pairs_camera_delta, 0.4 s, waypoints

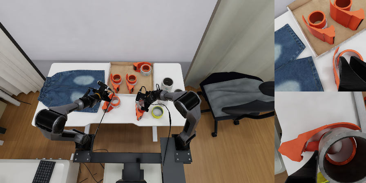R 52 84 1053, -29 30 91, 28 -88 38, 93. L -210 10 1005, 26 -19 95, 85 52 -13, 12. Camera 1061, 1 -48 -88

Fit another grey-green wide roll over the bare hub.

R: position x=-3 y=-1 z=+4 rotation rx=-4.9 ry=+5.0 rz=-2.9 grip=-23 | L: position x=+0 y=+0 z=+0 rotation rx=-0.1 ry=+0.0 rz=-0.1
